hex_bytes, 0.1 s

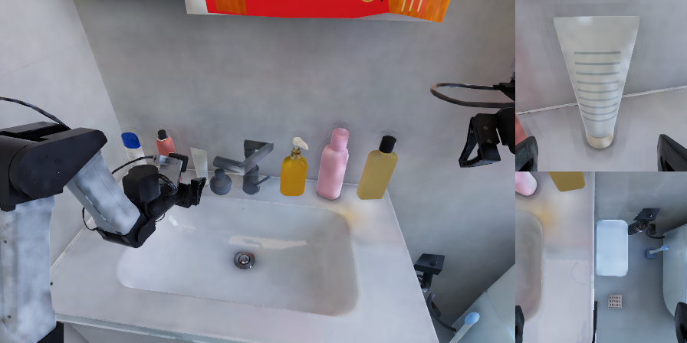R 368 248 327, 5 90 44, 99 0 -10, 98. L -186 486 564, 32 23 92, 94 0 -33, 76. Camera 554, 0 63 77, 100 0 0

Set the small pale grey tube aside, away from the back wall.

8008008008008008000008118048C08008008003C0
